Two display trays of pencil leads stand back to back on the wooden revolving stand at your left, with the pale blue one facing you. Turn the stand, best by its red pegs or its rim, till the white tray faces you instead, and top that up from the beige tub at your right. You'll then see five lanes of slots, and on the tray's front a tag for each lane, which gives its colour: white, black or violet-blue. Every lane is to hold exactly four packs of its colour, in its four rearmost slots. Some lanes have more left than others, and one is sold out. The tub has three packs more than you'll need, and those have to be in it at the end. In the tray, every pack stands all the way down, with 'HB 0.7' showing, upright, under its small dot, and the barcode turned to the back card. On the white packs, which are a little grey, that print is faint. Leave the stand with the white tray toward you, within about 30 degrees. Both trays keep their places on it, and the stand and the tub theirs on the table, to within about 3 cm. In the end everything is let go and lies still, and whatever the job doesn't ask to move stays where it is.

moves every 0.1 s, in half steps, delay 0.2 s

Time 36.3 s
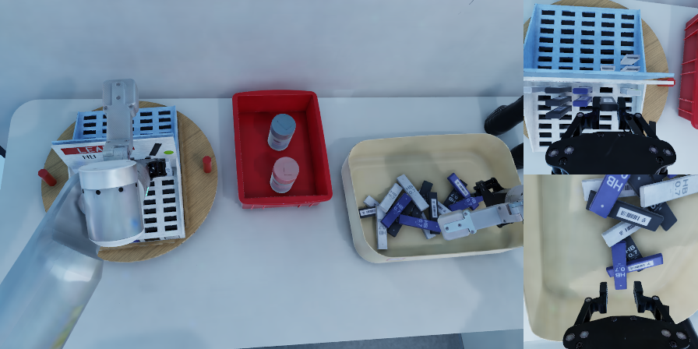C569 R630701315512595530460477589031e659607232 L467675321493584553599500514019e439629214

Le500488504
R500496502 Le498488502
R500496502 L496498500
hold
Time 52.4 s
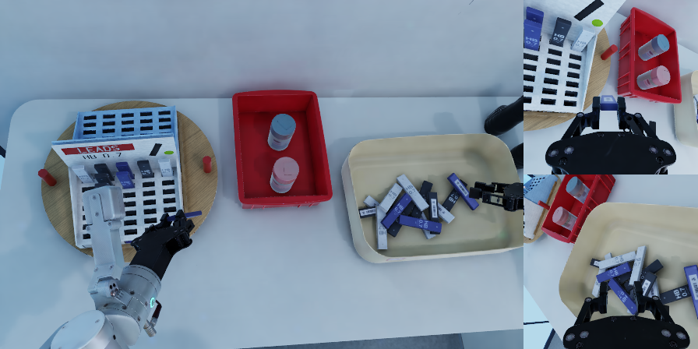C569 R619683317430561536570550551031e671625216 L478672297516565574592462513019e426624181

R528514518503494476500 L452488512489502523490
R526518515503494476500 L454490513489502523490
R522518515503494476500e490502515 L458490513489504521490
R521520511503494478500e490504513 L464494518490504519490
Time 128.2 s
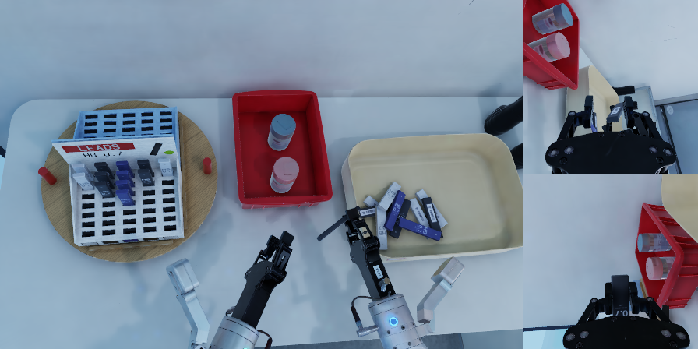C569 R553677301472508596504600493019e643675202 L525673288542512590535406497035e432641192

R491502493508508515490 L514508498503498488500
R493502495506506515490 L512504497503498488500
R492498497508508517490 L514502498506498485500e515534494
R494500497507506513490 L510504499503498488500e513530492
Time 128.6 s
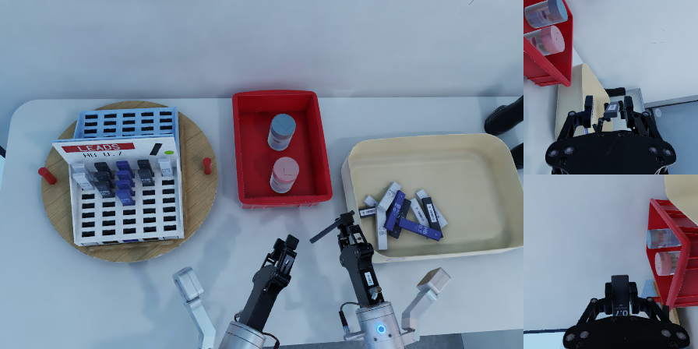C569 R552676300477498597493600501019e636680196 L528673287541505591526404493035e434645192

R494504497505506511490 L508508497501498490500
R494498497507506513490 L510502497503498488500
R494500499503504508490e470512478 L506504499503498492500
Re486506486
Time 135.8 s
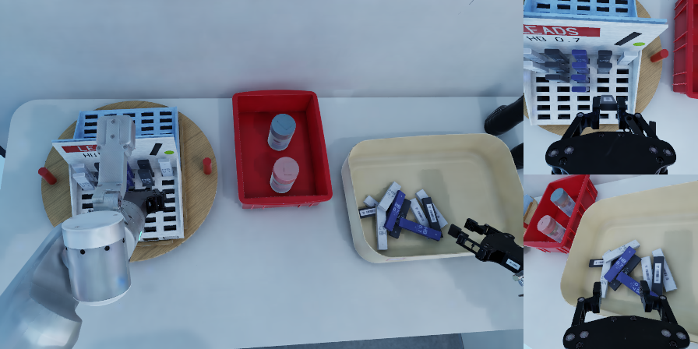C569 R608684299451559564587535535045e680627189 L468673308498583555599496509019e432624202

R505498505500492484500 L500504514
R506504501499488478500 L498506514498500502490
R506500503500490482500 L497506510
R506500503500488482500 L499504510496500502490
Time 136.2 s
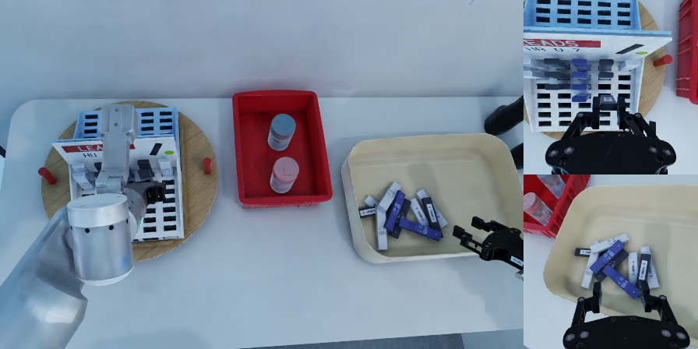C569 R611685299456567560588520542045e680628191 L468675311497585553600498509019e433625206

R508506501499486476500 L497506512
R504502502500490482500 L501504510
R502500502500492484500 L499504508498500502490
R506504499498490480500 L499504510
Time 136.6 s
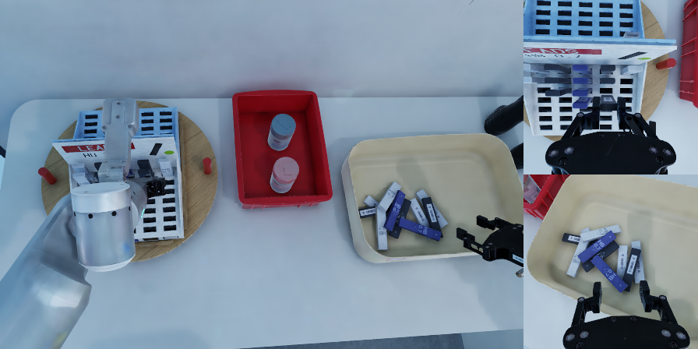C569 R613686299462574556587506549045e679630194 L467676313496586551600499509019e435625209

R500502500499492488500 L499502508
R496498502
hold
hold
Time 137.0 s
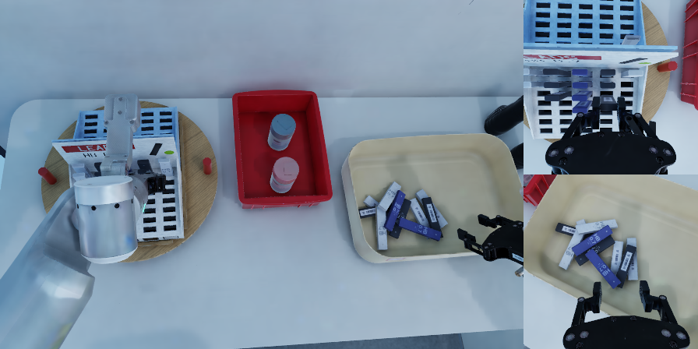C569 R614686299466576555585500553045e678631196 L467676314495586551600500509019e436625210

hold
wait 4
R494504501503484494484
R486506500503468490484
R482506502503464490489
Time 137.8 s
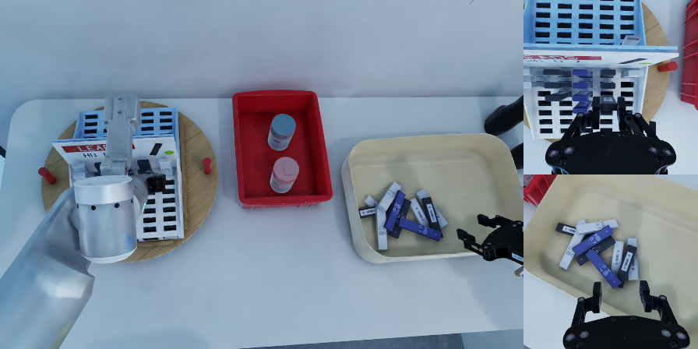C569 R613686299464577553582498557041e678631197 L467676314495586551600500509019e436625210

R481502506503464490500
R481502506503462490500
R481500508503462490500
R481502506503464488500
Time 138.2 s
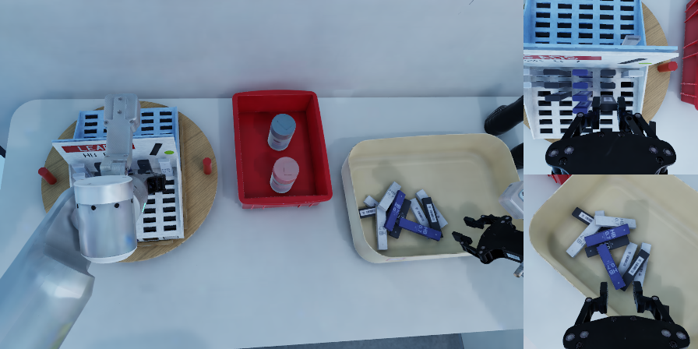C569 R609688299457579543563492577030e677632201 L467676314495586551600500509019e436625210

R479502506505464489500
R479502506505462491500
R481502506503462490500
R481502506503462490500
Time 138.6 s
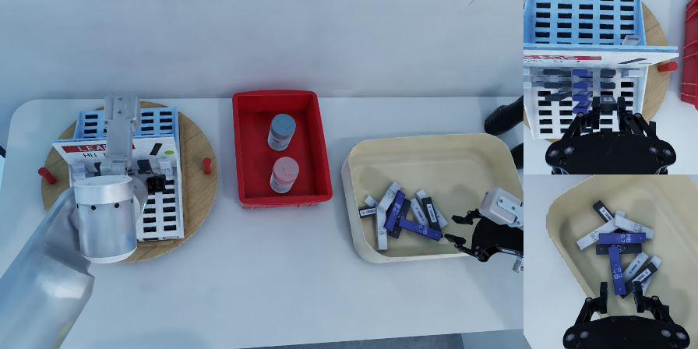C569 R606689299453582533538485591030e674632207 L467676314495586551600500509019e436625210

R479502506503462490500
R481502506503464488500
R481502506505462489500
R479502506505462491500
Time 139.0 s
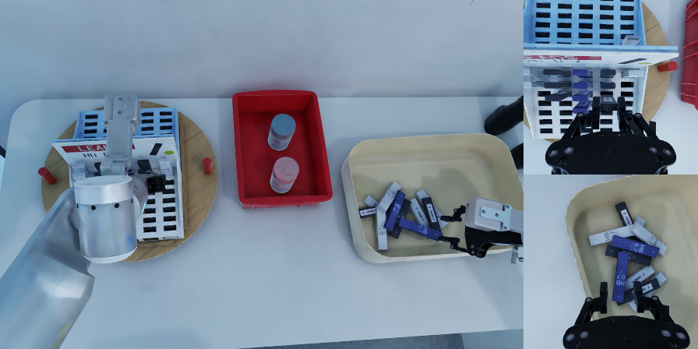C569 R602691299452585521511482598030e671632214 L467676314495586551600500509019e436625210

R479504504503462490500
R479506504503462490500
R479506506503462488500
R479506506503462488500e473478541
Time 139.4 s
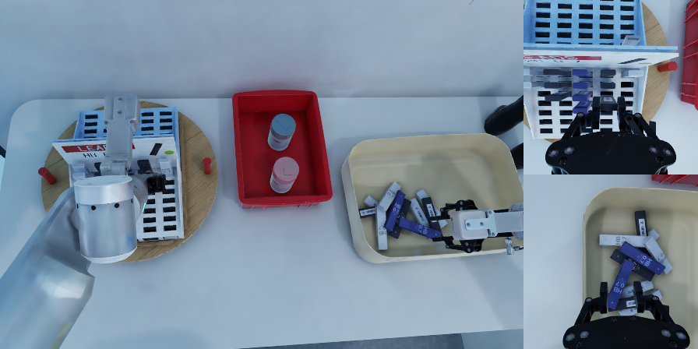C569 R599692299455588510482480596030e666631222 L467676314495586551600500509019e436625210

R479504506503462490500e471472541
R483504506503462488500
R481506506503462488500
R477508503503462490500
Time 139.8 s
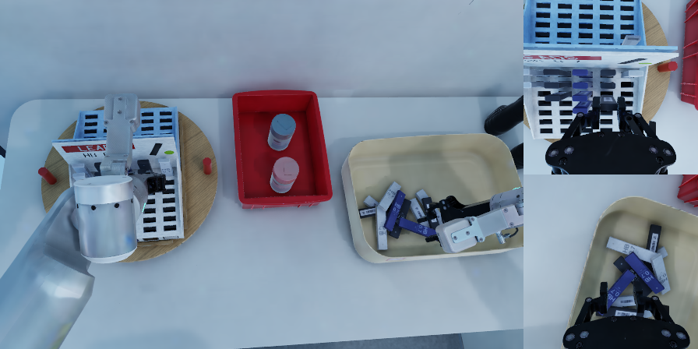C569 R595694300462592499451481585030e659628230 L467676314495586551600500509019e436625210

R479508504503462490500e465470536
R482510502503462488500e463464536
R485506506506462487500
R481506506503462488500
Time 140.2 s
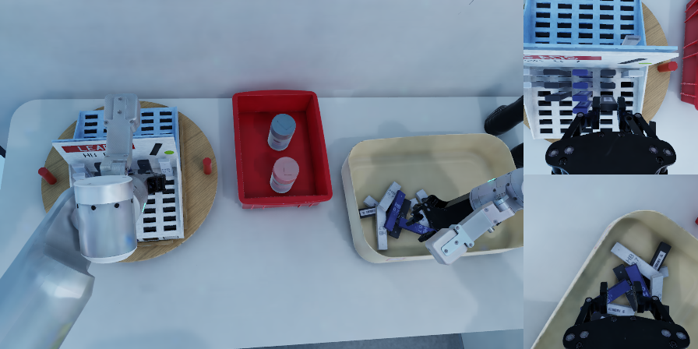C569 R592696300471595492428484568030e651625237 L467676314495586551600500509019e436625210

R479510504503462490500
R479510504503462488500e456472529
R482510502503462488500e454466529
R481506504503462488500
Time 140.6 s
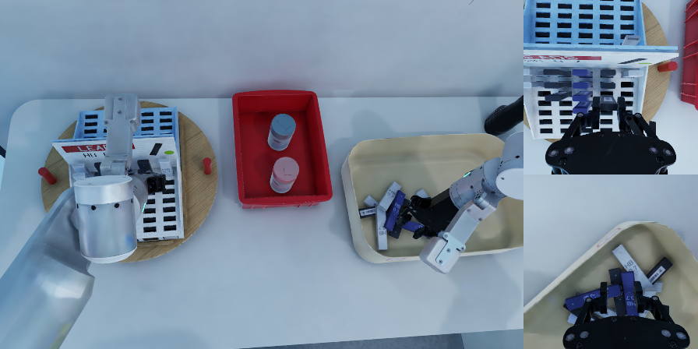C569 R588699300481597487411489545030e643622243 L467676314495586551600500509019e436625210

R481508504503462488500
R486506502501478492500
R488504501501480494500e470472513
R490506501503474494500e466466512
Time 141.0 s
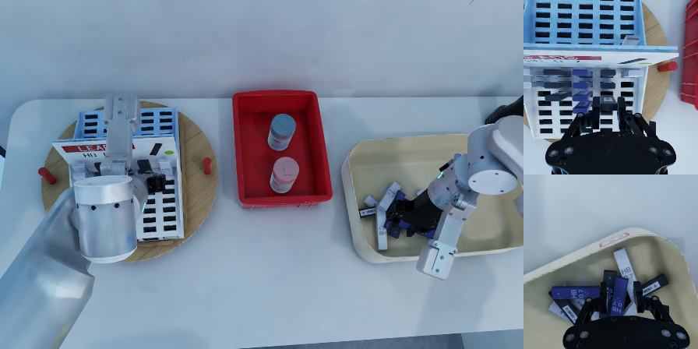C569 R585700301491599485403495525030e635617247 L467676314495586551600500509019e436625210

R492504503503476492500
R490504503503476492500
R488506503501474492500
R486508500501474492500e461478509
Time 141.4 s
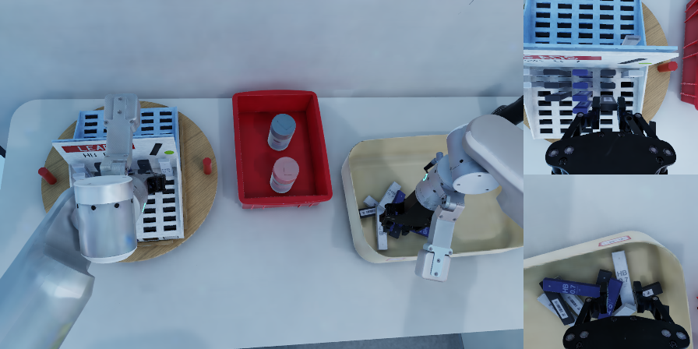C569 R584701301498599486400499510030e630614248 L467676314495586551600500509019e436625210

R492506499500486496500e475478505
hold
hold
hold
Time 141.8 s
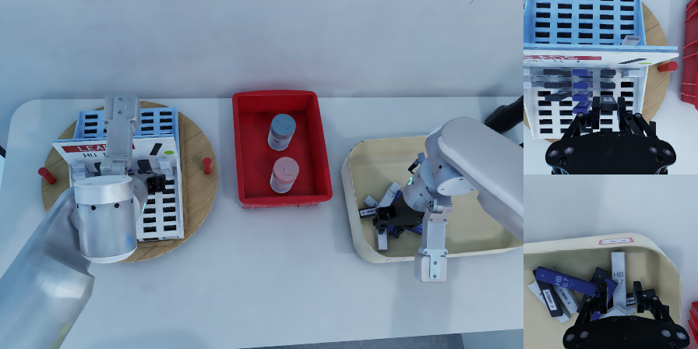C569 R583702302503599487400503498030e626612250 L467676314495586551600500509019e436625210

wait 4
R500506496
R501510494
R501512492
R501514490e492480501
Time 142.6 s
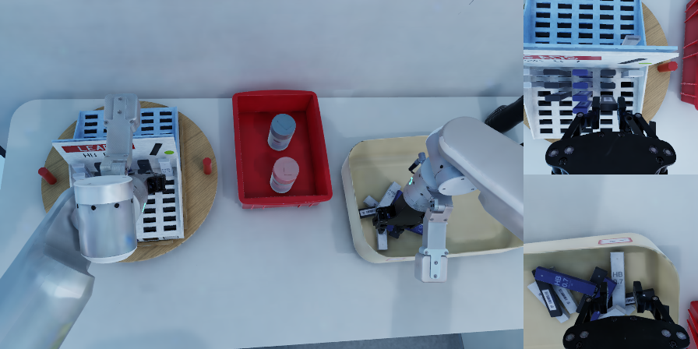C569 R582702301502599487400502498030e626612250 L467676314495586551600500509019e436625210

R501516490e490478501
R505506495
R501508494500498500500
R501512492
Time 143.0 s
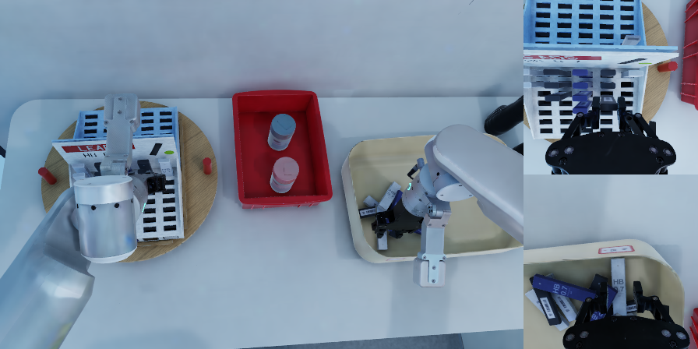C569 R582705299502599487400501498030e625610250 L467676314495586551600500509019e436625210

R503512492
R501514490e494492501 Le498488502
R501516490498500500500e494492501 Le498486502
R503510492 L496498500
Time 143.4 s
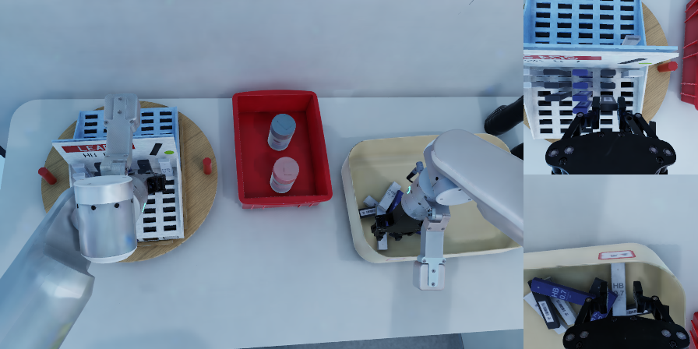C569 R583707298501599486400501498030e626610249 L467676314495586551600500509019e435625210

R499510494
R499514492
R501514492498498500500
R501516492
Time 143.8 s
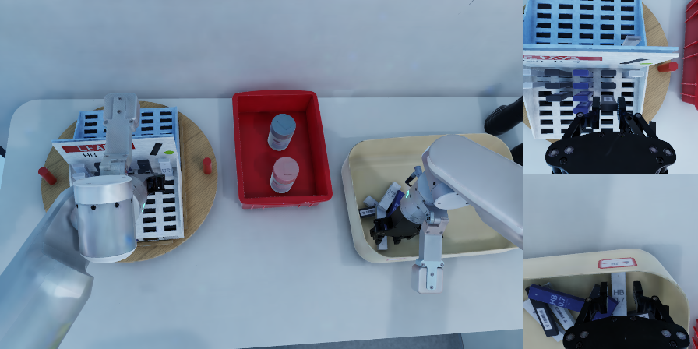C569 R582709297501599486400501498030e625609250 L467676314495586551600500509019e435624210

R500518496
R500516496
R500516498 L500504504
R500518498 L499508506500498500490
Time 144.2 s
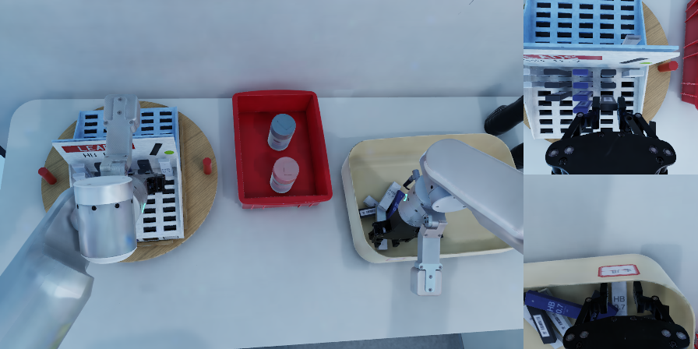C569 R583711296501599485400501497030e625611250 L467676314495586551600500509019e435624210

R500516498 L499508506
R500516498 L500512504
R500518498 L498516502
R498514500 L500518500
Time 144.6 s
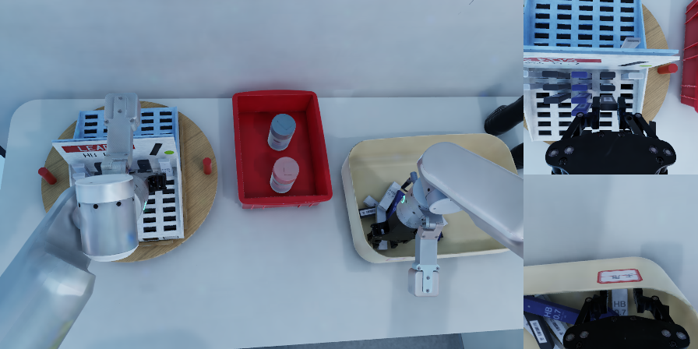C569 R583713297501599485400501498030e625612250 L467677315495586551599500510019e436624211

R499510506 L500518498
R499504512 L500516500
R499502512 L498518500
R499500510 L500516500
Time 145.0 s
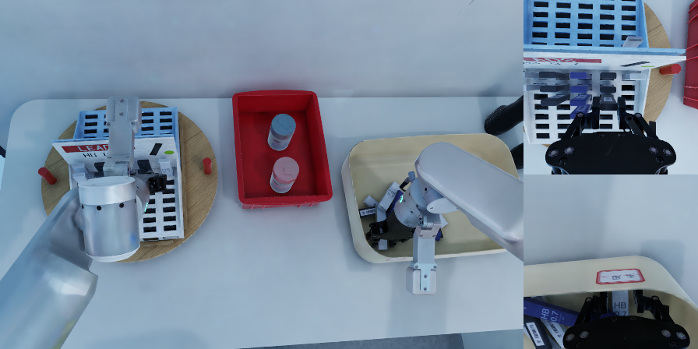C569 R583715298501599485400501498030e623614250 L467680315495586551599500510019e436625211

R497500508 L500516498
R497500510 L500516498
R497502510 L500516498
R497502510 L498514500
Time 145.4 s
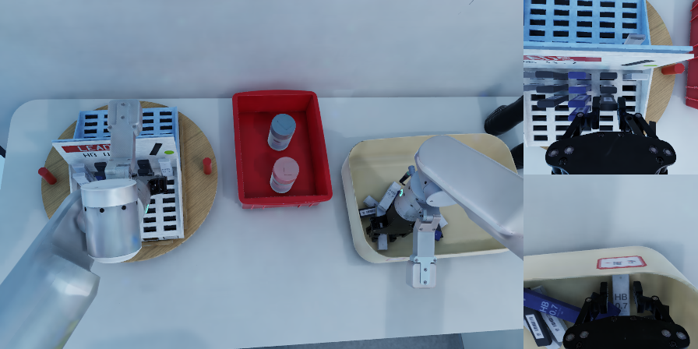C569 R583714301501599485400501497030e621615251 L467682315495586551599500510019e436625211

R497500510 L498514500
R497500508 L500512500
R498502504 L500514498
R498504500 L500514500
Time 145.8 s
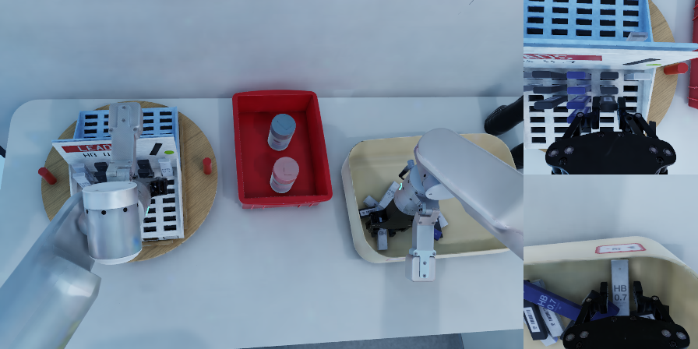C569 R583714303501599485400501497030e619616251 L467684315495586551599500510019e436626211

R498504498 L498516498e502496504
R498502496 L498516498
R500500500 L500500500500500500490
hold
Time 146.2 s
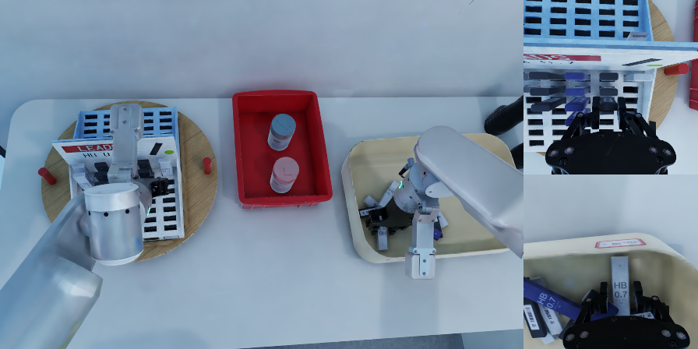C569 R583714303501599485400501497030e619616251 L467685316495585552599499510019e436626211

hold
R498502498
R498502498
hold
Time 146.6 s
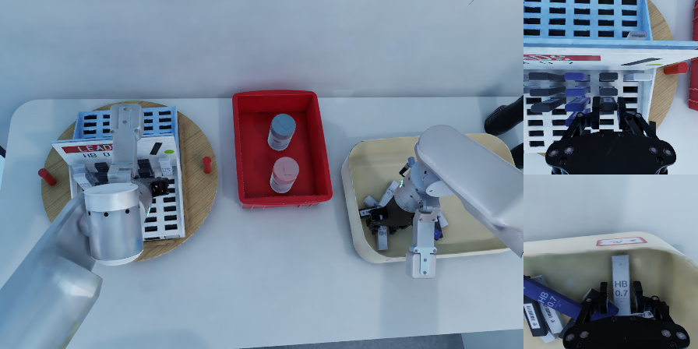C569 R583714303501599485400501497030e619616251 L467685316495585552599499510019e436625211

hold
R500502498 L500502500500500500514
R500504500 L500502500500500500509
R500504500 L500500500500500500506
hold
R500500500500500500480
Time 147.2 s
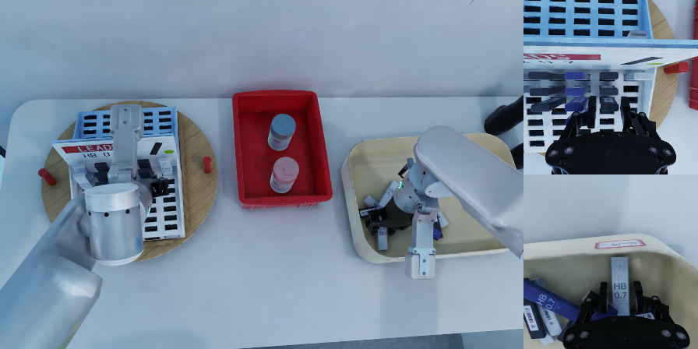C569 R583714303501599485400501497030e618616251 L467685316495586552599499510028e436625211

R500500500502500500480
R500500500502500500487
R500500500500500500492
R500500500500500500492
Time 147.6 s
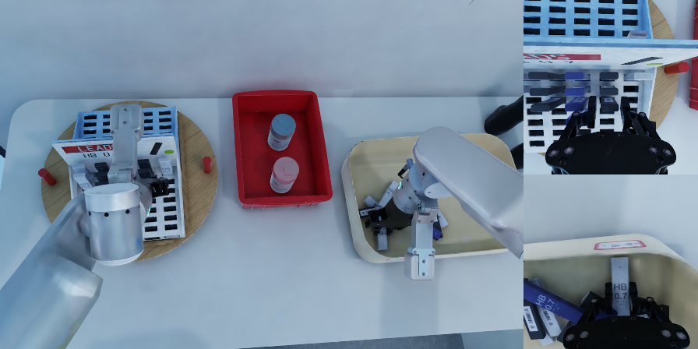C569 R583714303501599485400501497019e619616251 L467685316495586552599499510028e436625211

R500500500500500500492
hold
hold
hold
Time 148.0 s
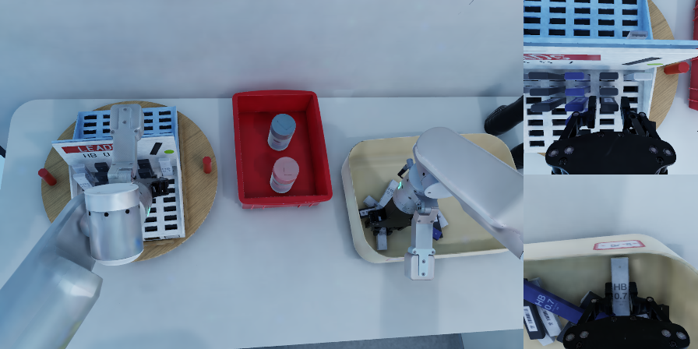C569 R583714303501599485400501497019e619615251 L467685316495585552599499510028e436625210

hold
R502472502 L501476488
R502442504 L503450476502500498500
R497416508501506508490 L509434461511498495500
R491410505502512516490 L511434445517496494500
R492412503503518525490 L521448442515494492508
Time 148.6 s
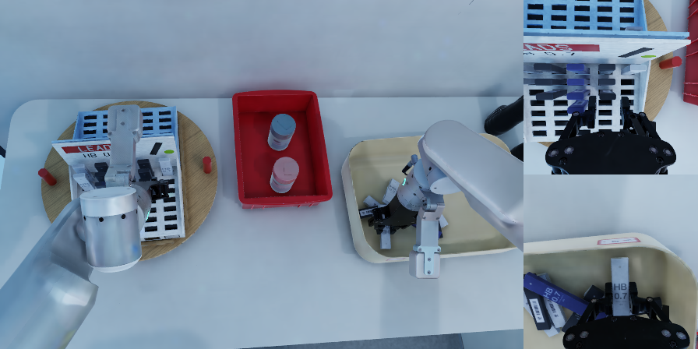C569 R582703303497599484400497500019e624610250 L469676310497583555599496511028e433623205

R488416501504520531490 L531458447513492490508
R494448501504512521490 L524478469507496493506
R492452499501512522490 L535490478503496492500
R481444494500518530490 L555494480504492486500
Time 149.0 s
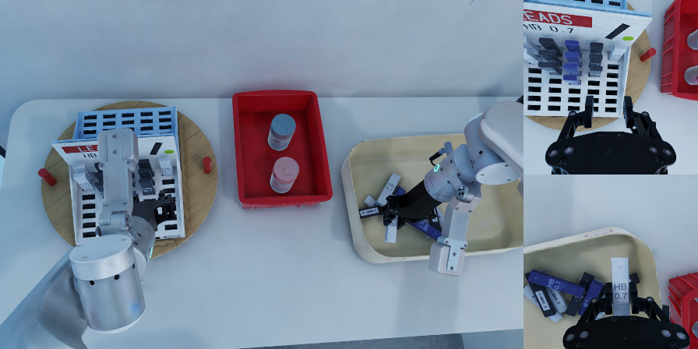C569 R580691303481597487402482510019e633603246 L474669302499579561598490514035e429621197

R480440498502522534490 L573496481504494484500
R476450495502522532490 L572500485502494484500
R473464491502522532490 L570502486502494484500
R471472490502522534490 L568502486502496484500
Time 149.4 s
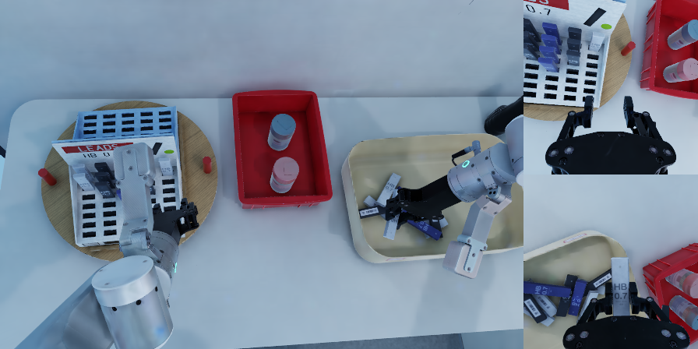C569 R575682302458590492411461523019e643602242 L485668298503578563596480520035e430622198

R469484488500520534490 L566502486502496486500
R467494486500520532490 L562502485502494486500
R466502484500522532490 L562502485502494486500
R464504484500522534490 L560502487502496486500
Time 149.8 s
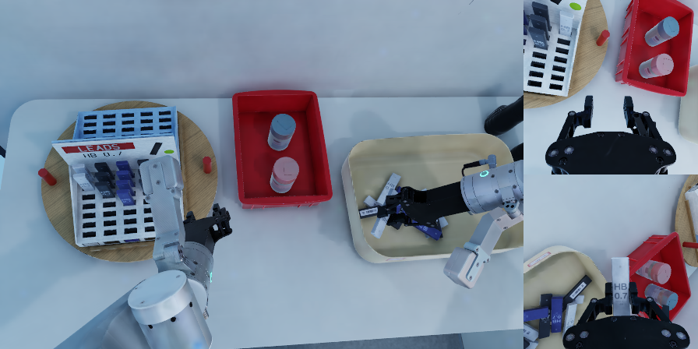C569 R568677300437578501428441535019e653604236 L497668296508576565592469525035e431624202

R464506482498520532490 L558500489501496488500
R464506482498520532490 L554500488501496488500
R464506484500520534490e529548475 L554500488501496488500
R466508484500520534490e525550477 L550502490501496488500
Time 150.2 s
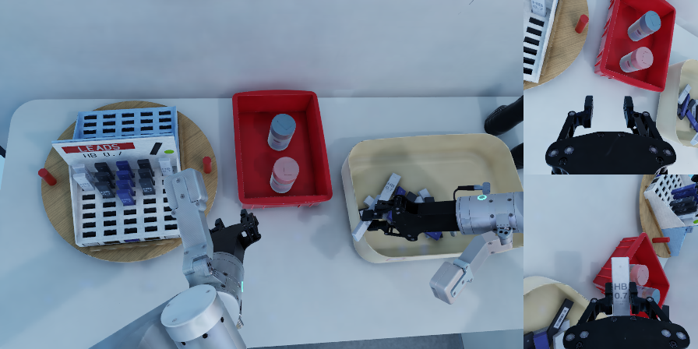C569 R560677298421560513451425544019e660611231 L508668294512574566588461528035e434626207

R468510482498520534490 L548502490502496486500
R470510482498520532490 L544502489502494484500
R472508484498520532490 L541500491502492484500
R472508484498520532490 L541500491502492484500
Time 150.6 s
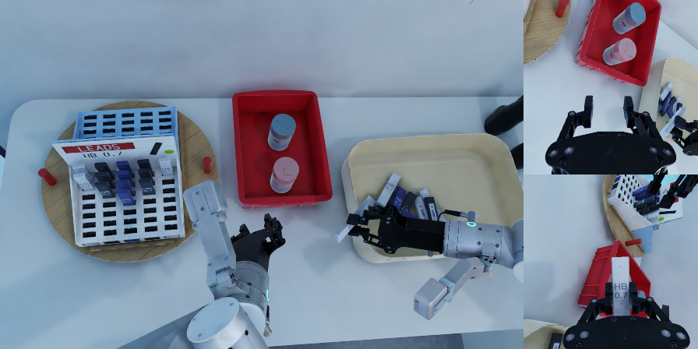C569 R552677296411536528481415549019e664620227 L518668292516571568581451532035e437630211

R476510485498520532490 L539502491502494482500
R478510485498520532490 L535502490502494482500
R477510487498520532490 L531502492502492484500
R478508485498518532490 L531502494502494484500
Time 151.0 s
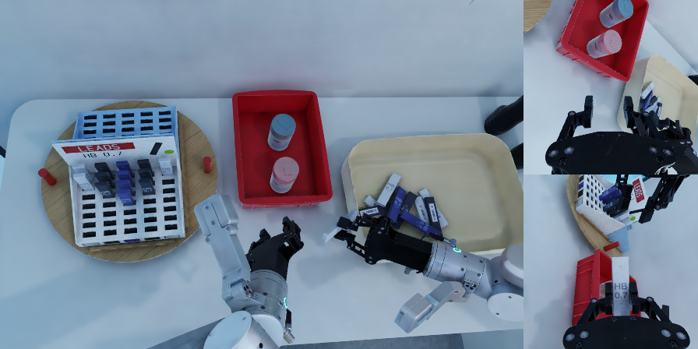C569 R548677295411514543510414549019e664627226 L524668291521568571572441536035e439632212

R485508488498510520490 L521502494501498490500
R487508490498510518490 L515502496501496492500
R486500496501516524490 L517498496503496490500e510522501
R487508492500512518490e486544496 L517500496501498492500e508522501
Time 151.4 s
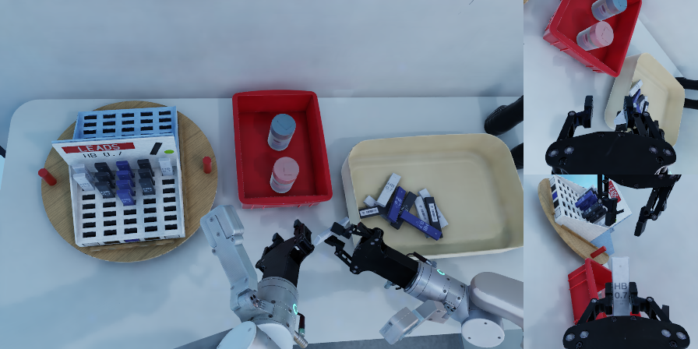C569 R546677294415498552530417547019e661635225 L528668290523565573566435537035e440635213

R487510492498512520490e483546494 L517504494499498492500
R488502497499516526490 L517502496501496492500
R485508492498510520490 L512500497501496494500
R487508492500510518490 L513502495501498494500
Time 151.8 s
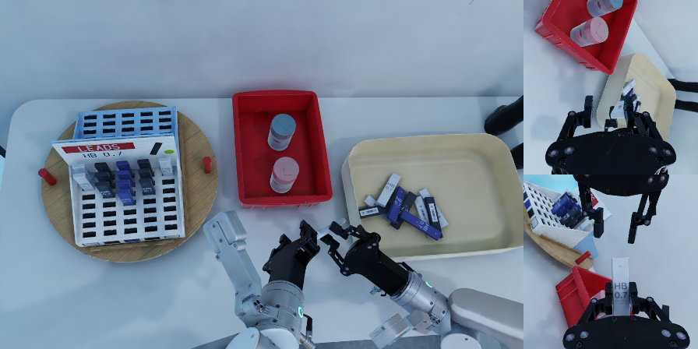C569 R544677293421487560546422543019e658642225 L531667290525563574562432538035e441638213

R490502497501516522490 L515502496501498492500
R489506493498508514490 L511502495
R491506495 L504502497
hold
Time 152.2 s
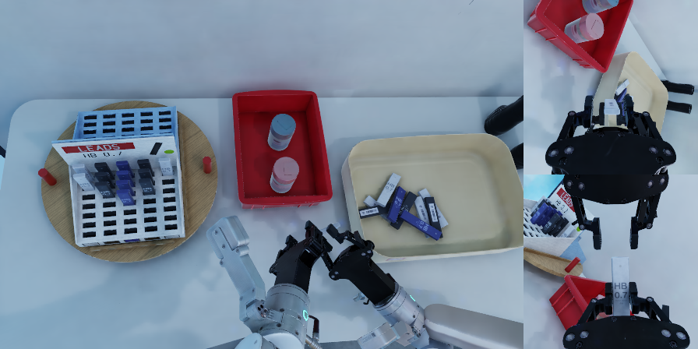C569 R542677292428477566558429540019e654648225 L533668289526562574559429538035e442639214

hold
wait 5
L508506501500500502493
L514512502500500502493
L516512500500500500495
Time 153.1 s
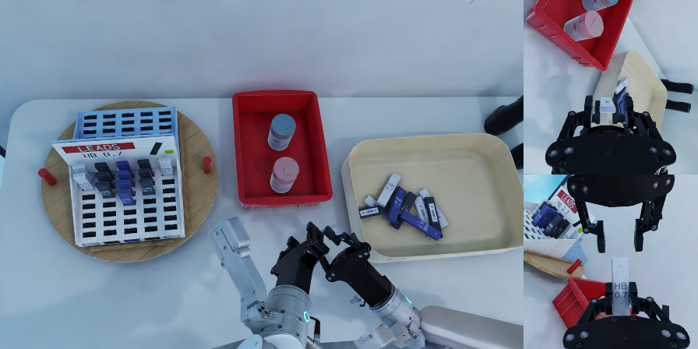C569 R542677292428477565558429540019e653649225 L533668289526562574559429538034e442640214

L512510499
L512512499
L512512501502500502500
L512512501
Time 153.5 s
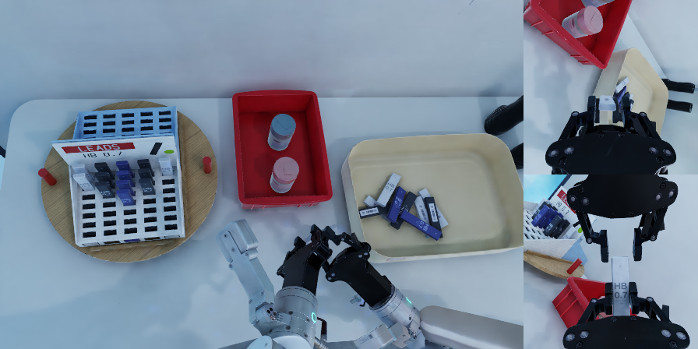C569 R542677292428477565558429540019e653649225 L536670289526561575559429538029e444641216

L508510499
L502504498
L500502500500500500480
L500502500500500500480
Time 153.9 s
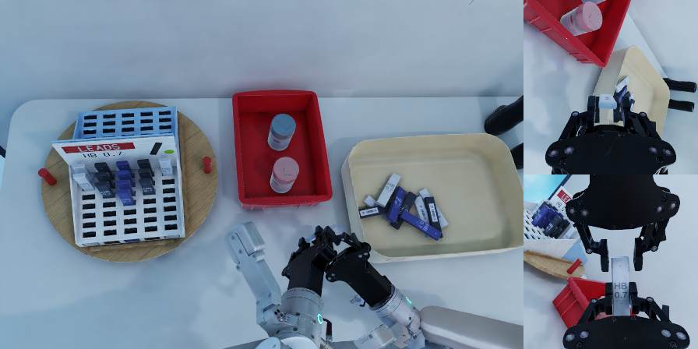C569 R542677292428477565558429540019e653649225 L537671289526561575559429537026e445642217

L500500500500500500487
L500500500500500500491
L500500500500500500491
L500500500500500500491
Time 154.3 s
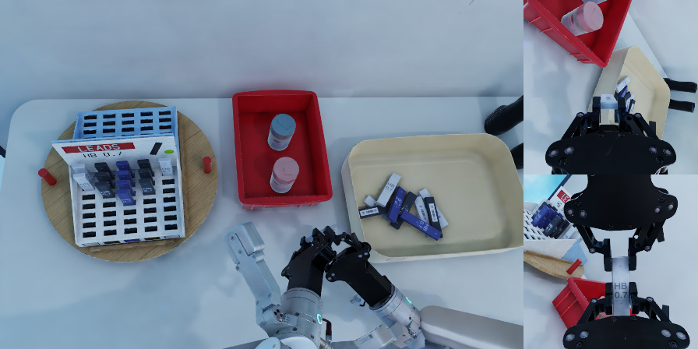C569 R542677292428477565558429540019e653649225 L537671289525561575559429538019e445642217

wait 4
R500502500500500500514
R500502500500500500514
R500500500500500500511
hold
hold
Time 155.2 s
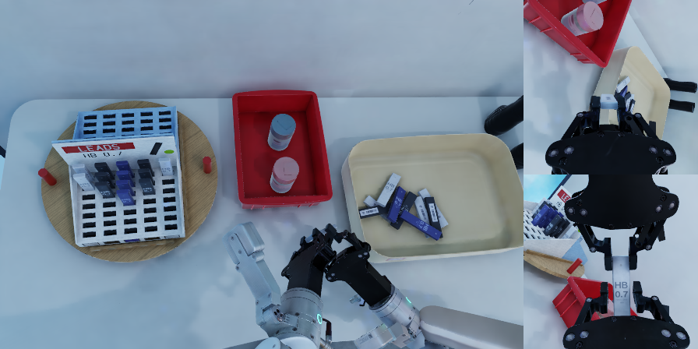C569 R542678293428477565558429540031e654649225 L537671289525561575559429538019e445642217

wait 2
R522506481 L485484494
R543514461 L469470486500502502490
R543518465 L469470490
R551516480488508501500 L455482503499504512490
